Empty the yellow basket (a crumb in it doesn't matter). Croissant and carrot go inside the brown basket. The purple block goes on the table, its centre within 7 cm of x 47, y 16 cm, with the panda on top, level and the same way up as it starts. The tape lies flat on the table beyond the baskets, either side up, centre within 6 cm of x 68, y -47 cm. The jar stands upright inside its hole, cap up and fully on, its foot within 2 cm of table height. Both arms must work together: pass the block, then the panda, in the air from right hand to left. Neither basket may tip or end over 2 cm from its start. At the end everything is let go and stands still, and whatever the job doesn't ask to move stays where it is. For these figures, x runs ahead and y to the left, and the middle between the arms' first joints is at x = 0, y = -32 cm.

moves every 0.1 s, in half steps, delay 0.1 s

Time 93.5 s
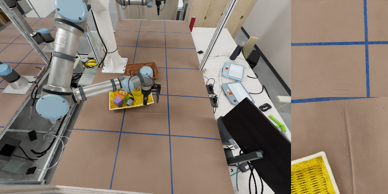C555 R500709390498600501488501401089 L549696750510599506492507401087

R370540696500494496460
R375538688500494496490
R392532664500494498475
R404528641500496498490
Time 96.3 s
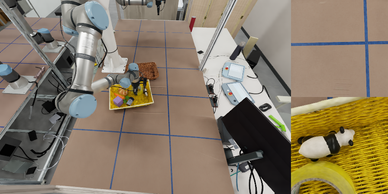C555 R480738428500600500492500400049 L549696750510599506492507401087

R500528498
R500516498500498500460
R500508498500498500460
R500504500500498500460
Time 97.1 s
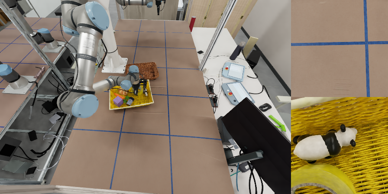C555 R480742428500600500493500400022 L549696750510599506492507401087

R498500498500500500478
R500500498
R500486498
R500472498
R500434498
R500400500
R510372505
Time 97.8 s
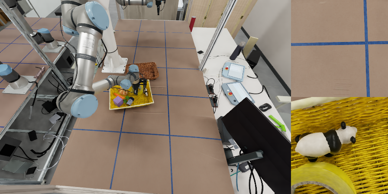C555 R480739428500600500493500400022 L549696750510599506492507401087

R521354511
R560374528
R595396543
R641434568
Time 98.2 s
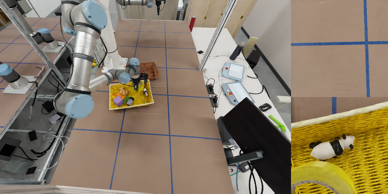C555 R483724430500600500493500400021 L549696750510599506492507401087

R677462583
R701484594
R716494601
R724500604
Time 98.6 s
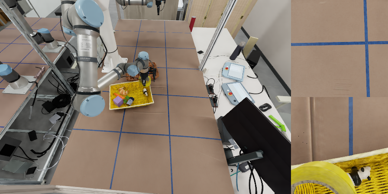C555 R502719439500600500493500400021 L549696750510599506492507401087

R726502606
R728502608
R728502608
R728502608
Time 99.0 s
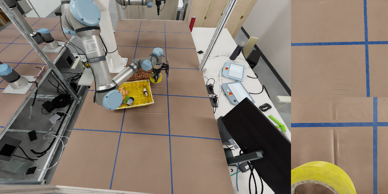C555 R529720452500600500493500400021 L549696750510599506492507401087

R728504606
R726504606
R724504604
R699522594
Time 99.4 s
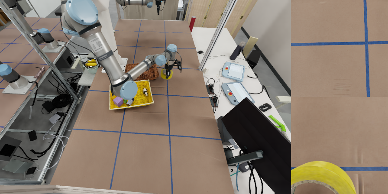C555 R556722464500600500493500400021 L549696750510599506492507401087

R679540583
R629576561
R589606542
R552614522
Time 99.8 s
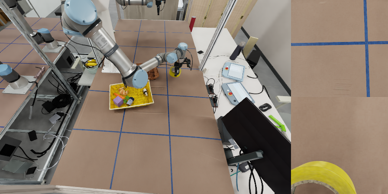C555 R578727475500600500493500400021 L549696750510599506492507401087

R525618514
R511596507
R504574504
R502548504
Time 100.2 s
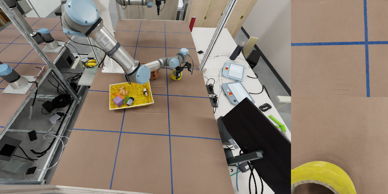C555 R582740476500600500493500400021 L549696750510599506492507401087

R500528502
R500514502500500500523
R500506502500500500523
R500502502500500500523
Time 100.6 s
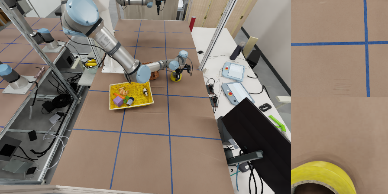C555 R582745476500600500493500400021 L549696750510599506492507401087

R500500502500500500523
R500500502500502500515
hold
hold
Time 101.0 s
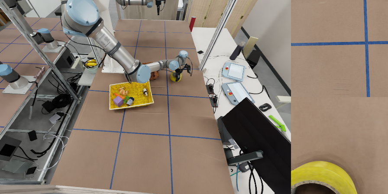C555 R582745477500600500493500400044 L549696750510599506492507401087

hold
R500486500
R500472500
R500432500
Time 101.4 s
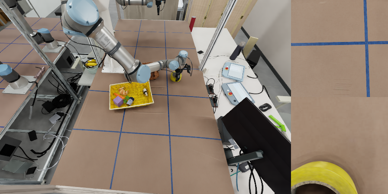C555 R582745477500600500492500400044 L549696750510599506492507401087

R500396496
R479374487500506500500
R457362481500510500500
R406386471500524500500
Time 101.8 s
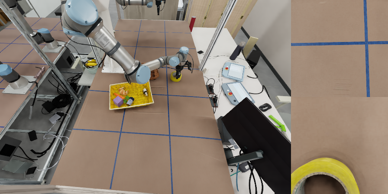C555 R582735478500600500492500400044 L549696750510599506492507401087

R361414460500534500500
R320444449500546500500
R291468445500552500500
R273482442500556500500
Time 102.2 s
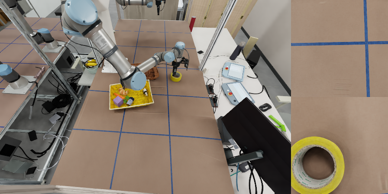C555 R568723474500600500479500402044 L549696750510599506492507401087

R265488439500560500500
R261490439500560500500
R259490437500562500500
R257490438500562500500
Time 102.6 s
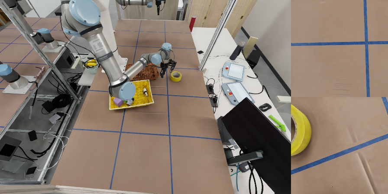C555 R540722467500600500456500410044 L549696750510599506492507401087

R259490437500562500500
R259490439500562500500
R259490439500560500500
R261490441500560500500
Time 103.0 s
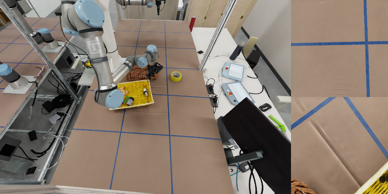C555 R511721460500600500434500425044 L549696750510599506492507401087

R261490441500560500500
R261490441500560500539
R261488441500562500539
R273488442500558500539
